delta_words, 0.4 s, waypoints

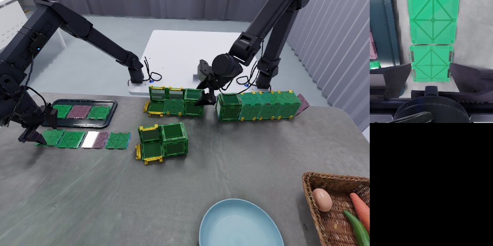R -476 540 442, 2 100 0, -2 0 -100, 70. L 54 484 600, -67 74 6, -8 0 -100, 81. Camera 560, 1 73 69, 100 -1 0

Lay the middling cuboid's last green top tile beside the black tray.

R left 4 down 3 near 2 tipleft 1 close 21 L right 0 tipaway 0 close 31
